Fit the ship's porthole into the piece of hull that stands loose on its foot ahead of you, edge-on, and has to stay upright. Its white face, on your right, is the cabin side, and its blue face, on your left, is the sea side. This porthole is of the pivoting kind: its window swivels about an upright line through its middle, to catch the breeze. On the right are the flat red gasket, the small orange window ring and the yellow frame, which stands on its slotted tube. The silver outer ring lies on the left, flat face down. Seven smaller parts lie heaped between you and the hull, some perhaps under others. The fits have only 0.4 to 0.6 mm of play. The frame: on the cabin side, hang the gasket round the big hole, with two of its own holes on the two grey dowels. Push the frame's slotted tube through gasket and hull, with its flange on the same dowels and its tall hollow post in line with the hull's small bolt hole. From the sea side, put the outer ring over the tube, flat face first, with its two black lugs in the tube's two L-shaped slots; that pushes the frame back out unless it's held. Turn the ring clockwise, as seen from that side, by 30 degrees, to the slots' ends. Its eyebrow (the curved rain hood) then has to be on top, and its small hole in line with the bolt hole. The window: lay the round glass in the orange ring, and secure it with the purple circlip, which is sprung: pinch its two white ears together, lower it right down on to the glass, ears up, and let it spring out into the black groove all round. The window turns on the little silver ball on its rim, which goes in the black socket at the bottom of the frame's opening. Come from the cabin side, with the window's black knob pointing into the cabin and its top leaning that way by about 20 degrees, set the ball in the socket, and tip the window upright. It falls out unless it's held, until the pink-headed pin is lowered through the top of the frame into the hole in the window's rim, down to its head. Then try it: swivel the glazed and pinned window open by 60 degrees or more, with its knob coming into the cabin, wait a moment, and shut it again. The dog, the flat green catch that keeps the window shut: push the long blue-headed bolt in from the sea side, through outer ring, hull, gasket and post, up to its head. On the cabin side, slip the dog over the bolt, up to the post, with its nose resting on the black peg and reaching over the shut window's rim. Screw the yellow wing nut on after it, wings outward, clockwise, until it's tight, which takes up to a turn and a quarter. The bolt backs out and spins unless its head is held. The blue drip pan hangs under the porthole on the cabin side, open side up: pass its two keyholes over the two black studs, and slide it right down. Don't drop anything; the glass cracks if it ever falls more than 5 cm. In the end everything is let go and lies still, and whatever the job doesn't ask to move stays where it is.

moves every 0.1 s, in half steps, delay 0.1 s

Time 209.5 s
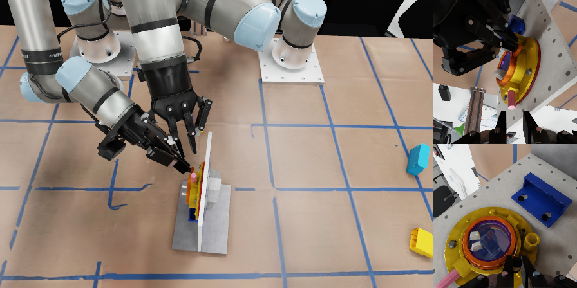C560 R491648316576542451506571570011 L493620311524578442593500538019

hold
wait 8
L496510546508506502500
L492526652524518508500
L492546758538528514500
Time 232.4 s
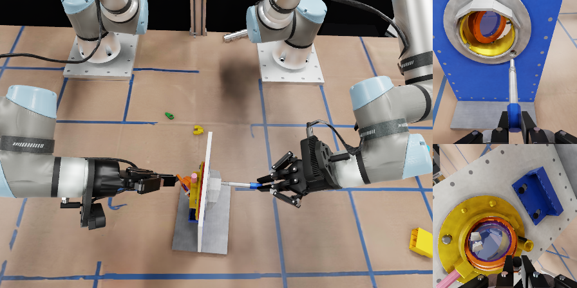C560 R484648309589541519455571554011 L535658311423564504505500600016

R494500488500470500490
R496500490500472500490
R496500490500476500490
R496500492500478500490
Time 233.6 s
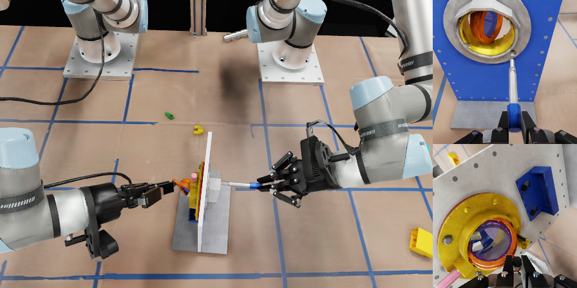C560 R483648306581541542443572540011 L535658311423564504505500600016

R498502494500484502490
R498502492500484500490
R498502494500484500490
R498502494500488500490
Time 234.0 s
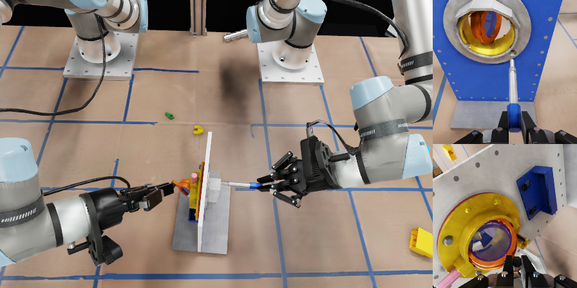C560 R483648305578541547440572536011 L535658311423564504505500600016

R498502496500492500490
hold
hold
hold
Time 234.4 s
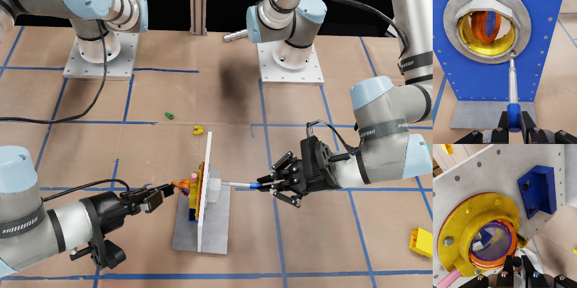C560 R483648305576541550439572534011 L535658311423564504505500600016

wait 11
R500502502498504502490
R500502504498510502490
R500502510500524502490
R500500516500534500490
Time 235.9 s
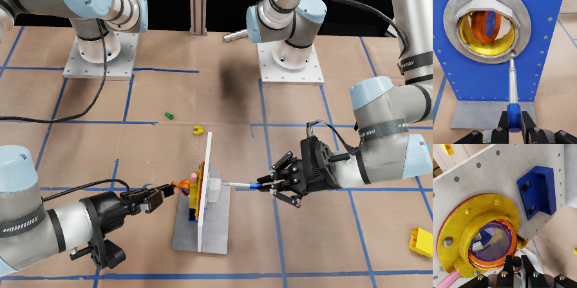C560 R483648305577541548440572536011 L535658311423564504505500600016

R502500520500544500490
R504500524500550500490
R506500524500554500490
R506500526500554500490
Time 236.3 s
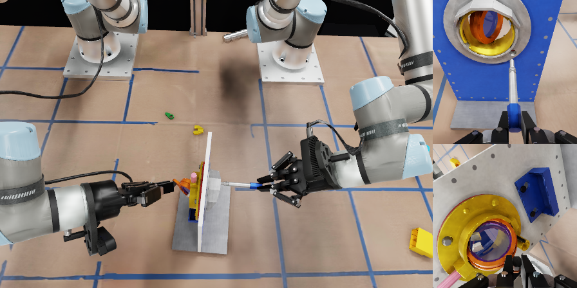C560 R484648307585541533447571546011 L535658311423564504505500600016

R508500526500556500490
R510498526500556500490
R512498526500556500490
R514498526500554500490
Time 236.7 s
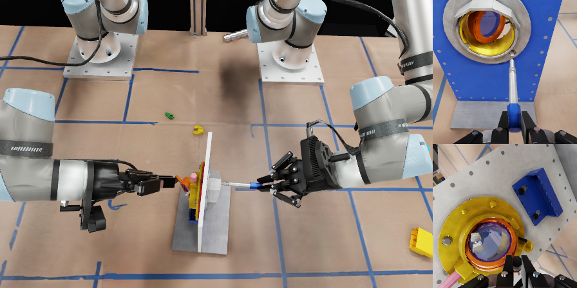C560 R485648310590542512459571557011 L535658311423564504505500600016

R514498526500554500490
R514498524500550500490
R512498522500542500490
R512498520500538498490
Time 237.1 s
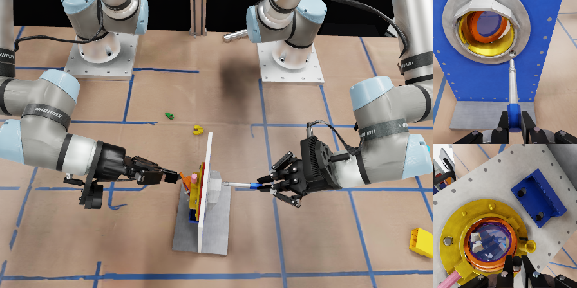C560 R486648312590542492472571564011 L535658311423564504505500600016

R512498518500536498490
R512500516500534500490
R510500512500528500490
R510500510500526500490
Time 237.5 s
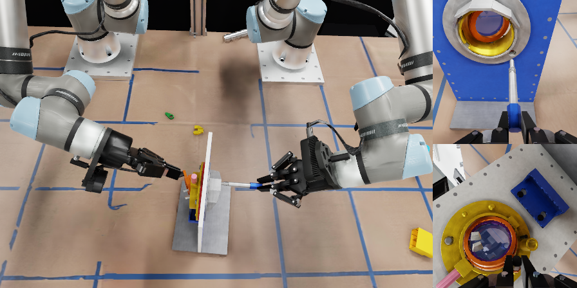C560 R487648314589542479482571568011 L535658311423564504505500600016

R510500510500524500490
R510500508500524500490
R510502508500524500490
R508502506500520500490
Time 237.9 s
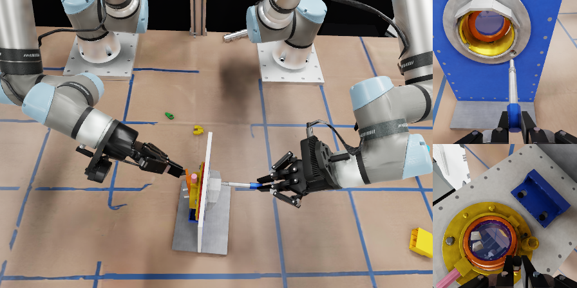C560 R488648314586542470489571569011 L535658311423564504505500600016

R508502506500520500490
R508502506500518500490
R508502506500516500490
R508502506500516500490
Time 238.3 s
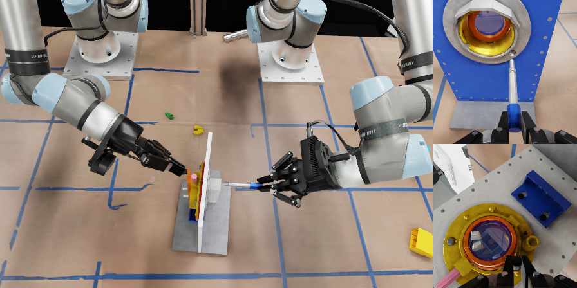C560 R489648315583542464495572570011 L535658311423564504505500600016

R508502506500516500490
R506502504500514500490
R506502504500514500490
R506502504500514500490
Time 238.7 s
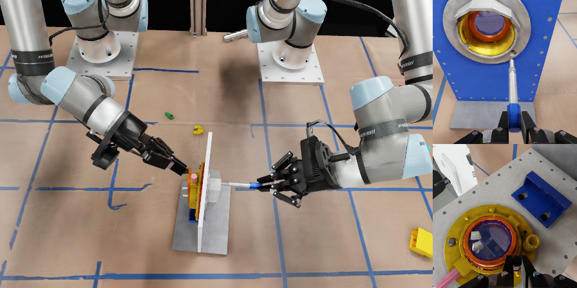C560 R490648315581542458499572570011 L535658311423564504505500600016

R506502504500514500490
R508502504502514500490
R508502504502516500490
R508502504502516500490
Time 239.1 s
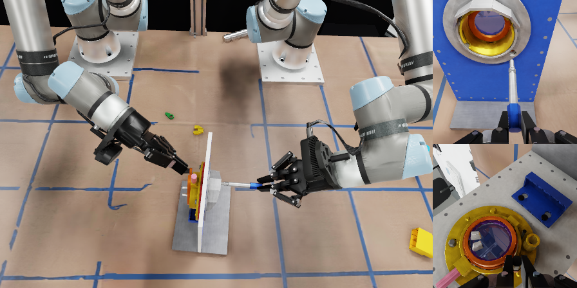C560 R491648316578542454503572570011 L535658311423564504505500600016

R506502504500512500490
R504502504500508500490
hold
hold
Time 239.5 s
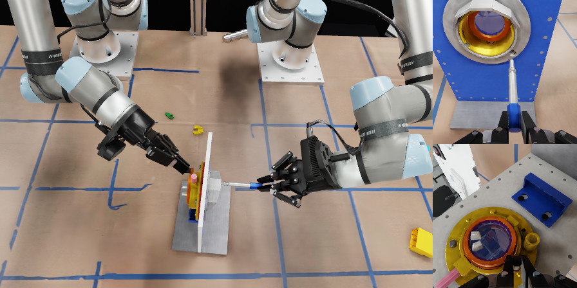C560 R491648316576542450506571570011 L535658311423564504505500600016

hold
hold
hold
hold
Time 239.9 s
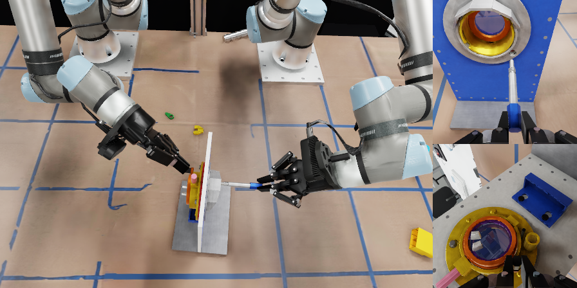C560 R491648316576542450507572570011 L535658311423564504505500600016

R500502502500500500514
R500500502500500500513
R500500502500500500513
R500500500500500500513
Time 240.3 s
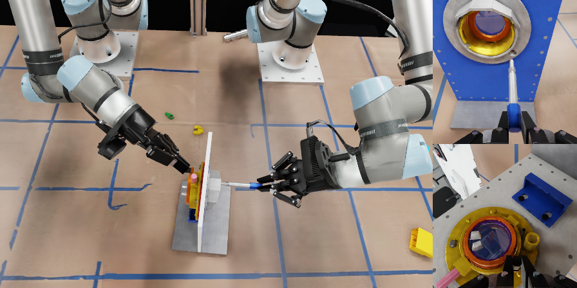C560 R491648316576542450507572570017 L535658311423564504505500600016

R502500500500500500506
hold
R492494506
R484486510
R474480516
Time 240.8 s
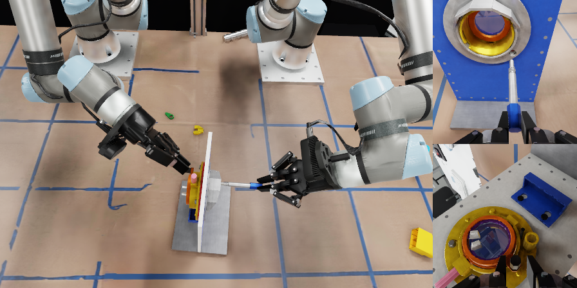C560 R491648317576542450507571570024 L535658311423564504505500600016

R468474518
R472478518
R470476518
R470476520
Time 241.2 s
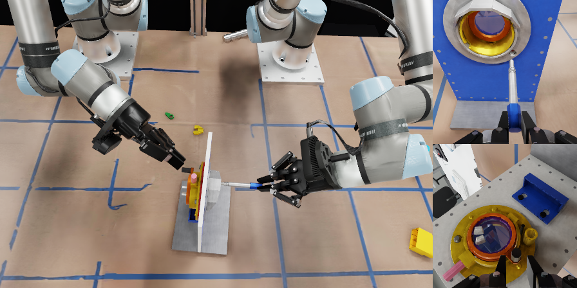C560 R488645319576542450507572570024 L535658311423564504505500600016

R468474520
R466472522
R470476518
R478482514500500500507
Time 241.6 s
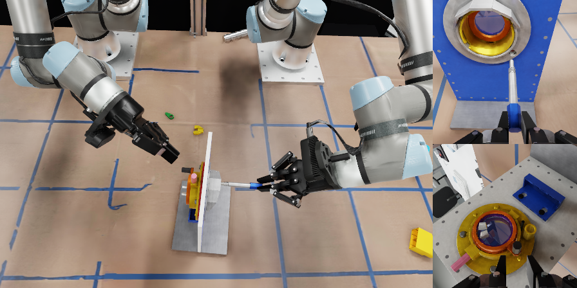C560 R484642321576542450507572570024 L535658311423564504505500600016

R486488508500500500507
R492494504500500500507
R496496502500500500507
R496498502
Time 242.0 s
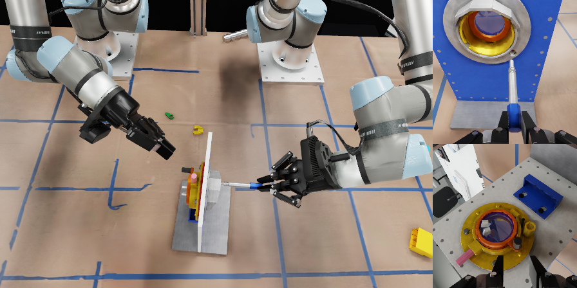C560 R483641322576542450507572570031 L535658311423564504505500600016

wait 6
L494500500
L488498500498504500490
L484496500
L478496500498506502490
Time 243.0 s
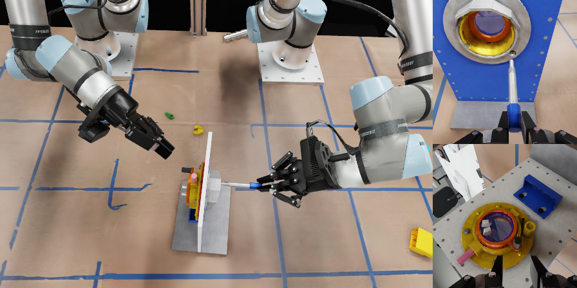C560 R482641322576542450507572570031 L534657311423564504506500600016

L478496500
L478498500
L478498500
L478500502
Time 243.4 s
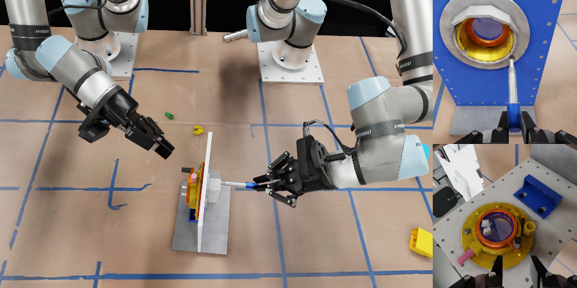C560 R482641322576542450507572570031 L532657311423563505507501600016

L478500502
L480500502
L480502502
L482502504
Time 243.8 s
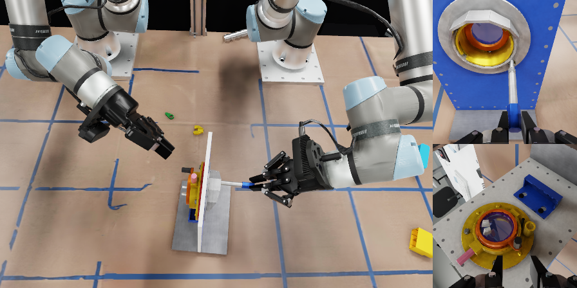C560 R482641322576542450507572570031 L529657311423563505508501600016

L484502502
L486502502
L488502502
L488502502
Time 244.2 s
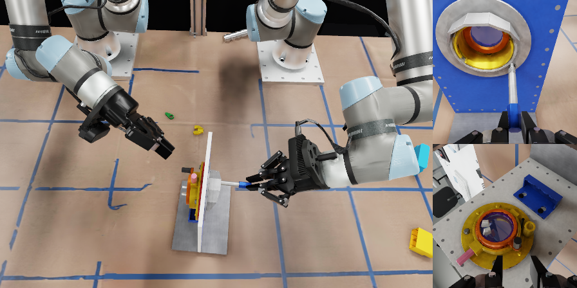C560 R482641322576542450507572570031 L528657311423563505508501600016

L490502502
L490502502
L492502500
L492502502
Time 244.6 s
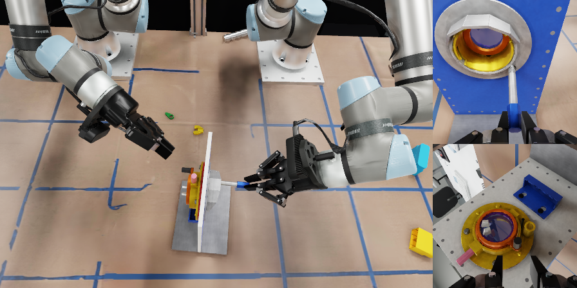C560 R482641322576542450507572570031 L526657311423563505508501600016

L492502502
L494502502
L492502502
L492504502
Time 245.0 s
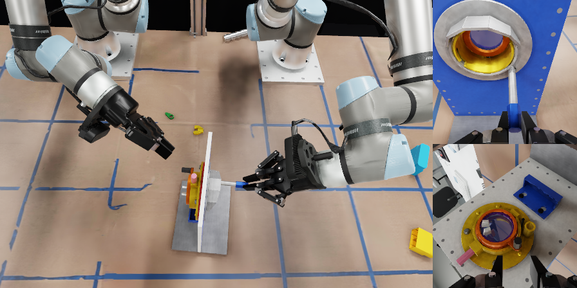C560 R482641322576542450507572570031 L526657311423563505508502600016

L494504502
L492502502
L490502502
L490502502
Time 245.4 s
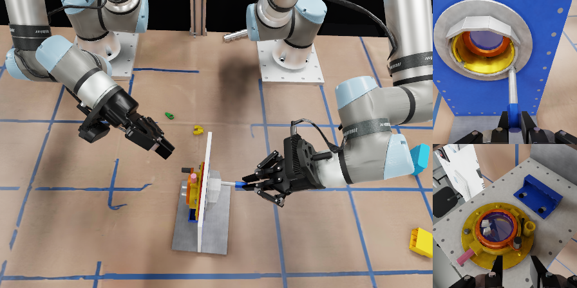C560 R482641322576542450507572570031 L525657311423563505508502600016

L490502502
L488502502
L492502502
L494502502
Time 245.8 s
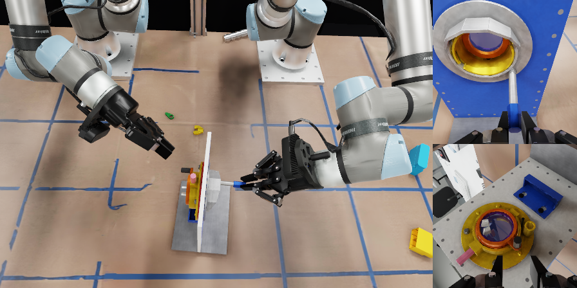C560 R482641322576542450507572570031 L524657311423563505508502600016

L496502502
L496502502
L498502502
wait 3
L496502502
L494500502500498498490
L492500502
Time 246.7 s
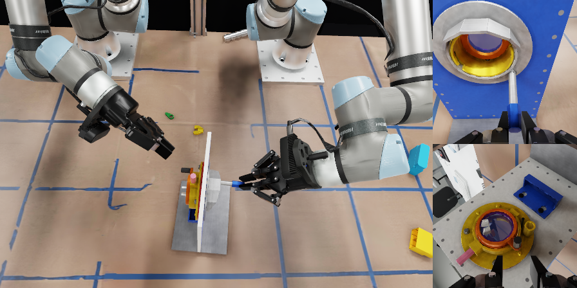C560 R482641322576542450507572570031 L524657311423563505508501600016

L492500500
L492496500
L492496500
L492496500
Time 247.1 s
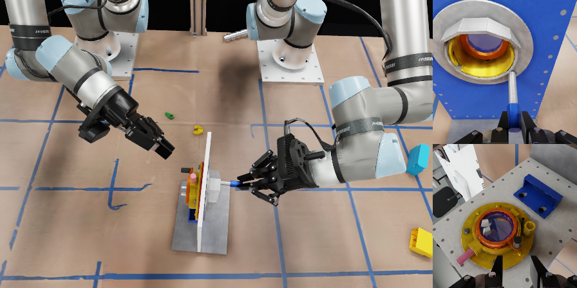C560 R482641322576542450507572570031 L522658312423564505507501600016

L492496502
L490496500
L490496500
L490496500
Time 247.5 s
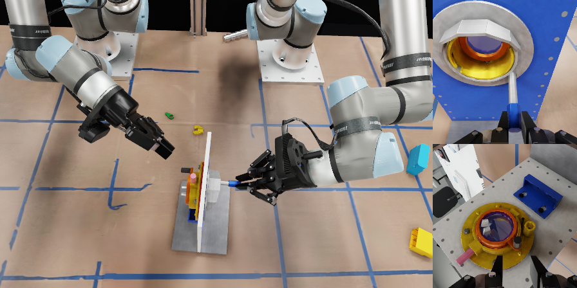C560 R482641322576542450507572570031 L521658312423564505507501600016

L490496500
L492496500
L492496500
L492496500
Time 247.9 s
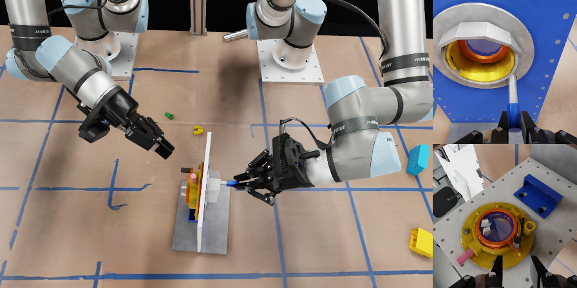C560 R482641322576542450507572570031 L520658312423564505507501600016

L492496500
L494496500
L494496500
L492496500
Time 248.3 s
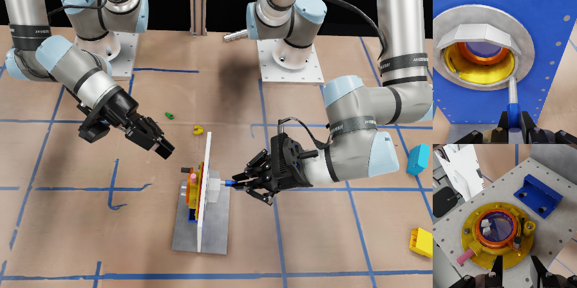C560 R482641322576542450507572570031 L519658312423564505507501600016

L494498500
L492498500
L492496500
L492496500
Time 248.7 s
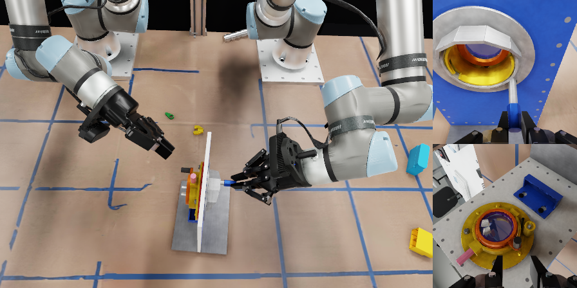C560 R482641322576542450507572570031 L519657312423564505507501600016

L494496500
L496496500
L498498500
L498498500
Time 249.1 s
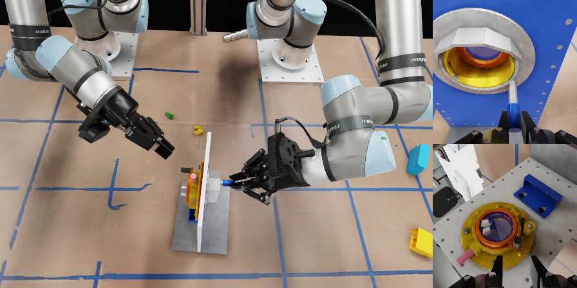C560 R482641322576542450507572570031 L518657312423564505507501600016

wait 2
L494498500
L488496500
L484498500
L480498500
L482498500
L482500500
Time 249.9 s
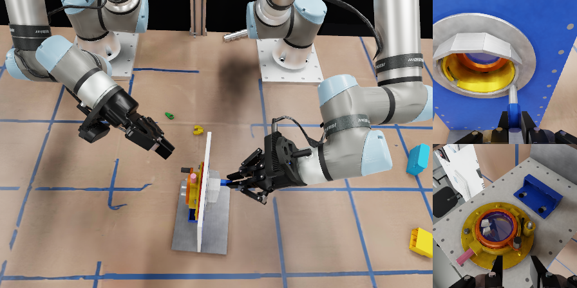C560 R482641322576542450507572570031 L516657312423564505507501600016

L482500500
L484500500
L486500500
L488502502
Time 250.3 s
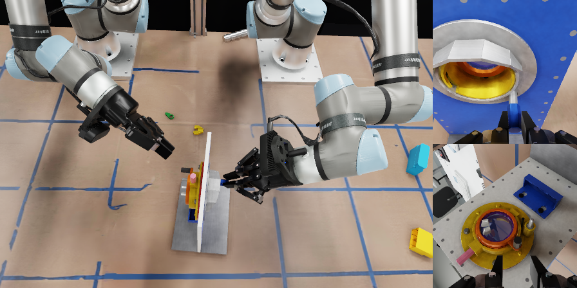C560 R482641322576542450507572570031 L514657312423564504507501600016

L488502502
L488502502
L488502502
L488502500
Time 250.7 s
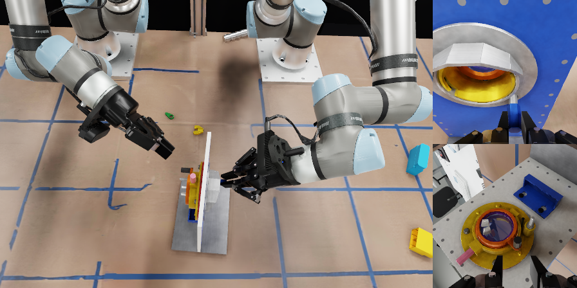C560 R482641322576542450507572570031 L513657312423564504507501600016

L490502500
L492502500
L492502500
L492502500
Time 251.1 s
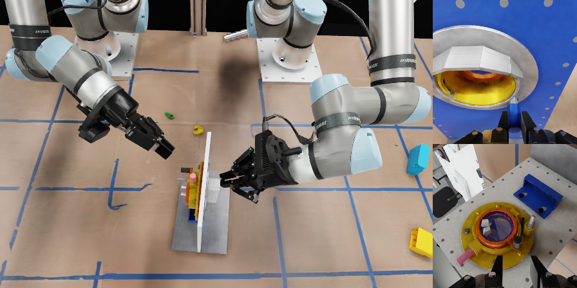C560 R482641322576542450507572570031 L511657312423564504507501600016

L492502500
L494502500
L494502500
L494502500
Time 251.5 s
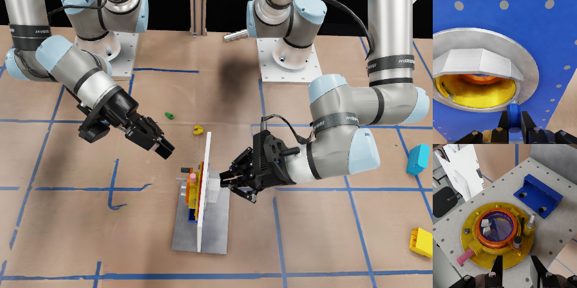C560 R482641322576542450507572570031 L510657313423564504507501600016

L494502500
L494502500
L494502500
L496502500
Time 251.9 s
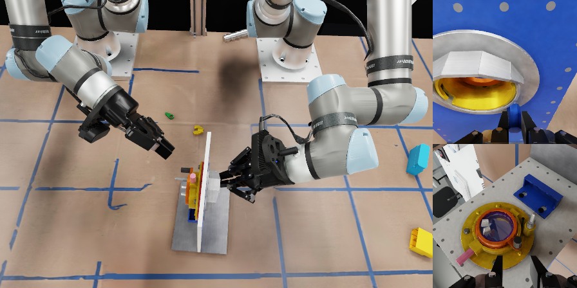C560 R482641322576542450507572570031 L510657313423564504507501600016

hold
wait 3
R502504504504502500500
R508518518516506500500
R514540538532514500500
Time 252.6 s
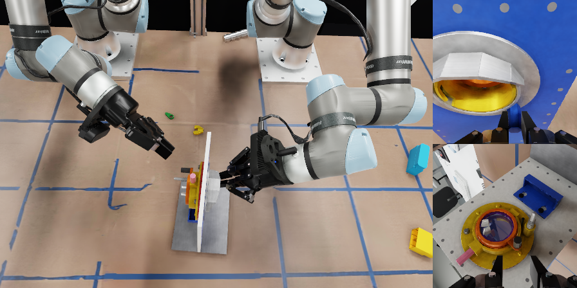C560 R482641322575542450507571570031 L509657313423564504507501600016

R520568568552522502500
R522596600570532506500
R520622636584542510500
R510642670592550516500
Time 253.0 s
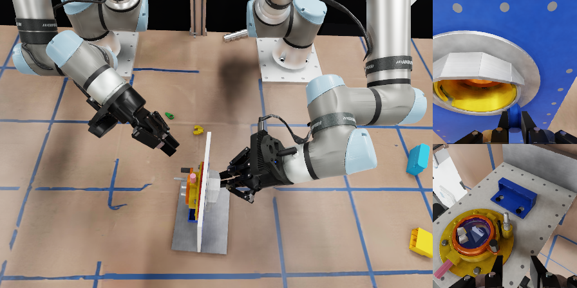C560 R485650331570554453514554583031 L509657313423564504507501600016

R494656700596556524500
R488624662574544522500
R472626678572548528500
R456624688568550532500
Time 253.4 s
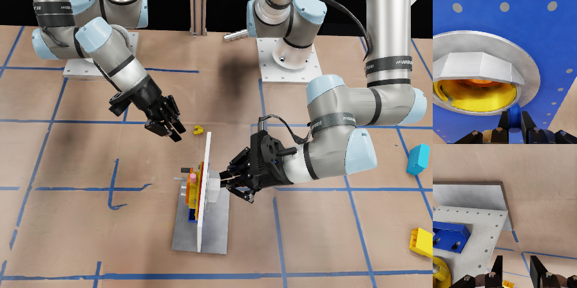C560 R484666352556575464529523593031 L509657313423564504507501600016

R438626706568554538500
R424622710564554542500
R418608698554550544500
R422586670544542540500
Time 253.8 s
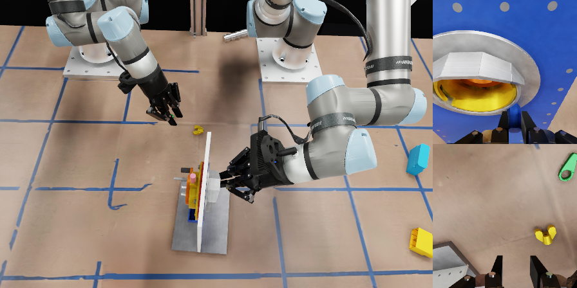C560 R477681376536590477547504588031 L509657313423564504507501600016

R436562628530530532500
R456540584518520520500
R474522550510510512500
R486512526506506506500
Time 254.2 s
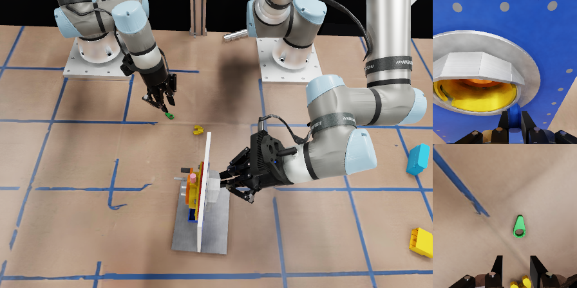C560 R470688390522596484557500582031 L509657313423564504507501600016

R494506514
R496504508
R498502504
hold
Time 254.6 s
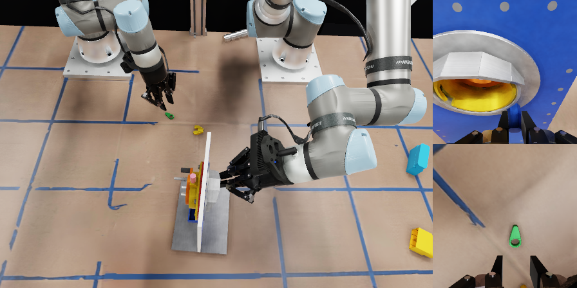C560 R469689391521597485559500581031 L509657313423564505507501600016

hold
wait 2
R504512498
R506522496500498502500
R510534496
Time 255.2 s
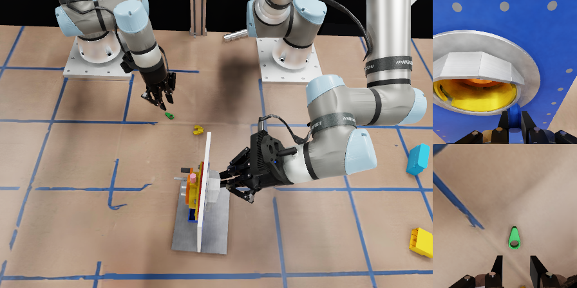C560 R469689392521597486559499581031 L509657313423564505507501600016

R510542496500498504500
R512546494
R512546494502500504500
R512548494
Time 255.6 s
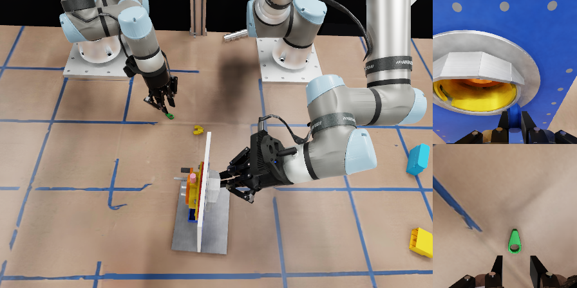C560 R471694391520597486558500582031 L509657313423564505507501600016

R510546494
R508534492
R506528494
R506522494
